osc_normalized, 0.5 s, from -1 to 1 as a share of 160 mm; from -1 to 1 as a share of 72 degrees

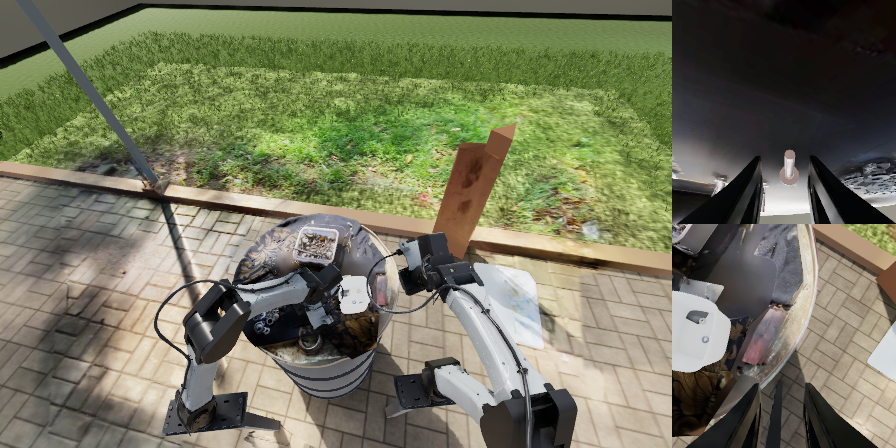R 261 -273 175, 47 14 -87, 29 -96 0, 30. L 295 44 16, 35 22 -91, -52 86 1, 34. Camera -84 -56 877, 63 -3 -78, -9 -100 -3

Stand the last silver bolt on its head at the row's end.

[0.000, 0.000, 0.000, 0.000, 0.000, 0.000, 0.36, 0.000, -0.004, -0.012, -0.004, 0.003, -0.001, 0.41]
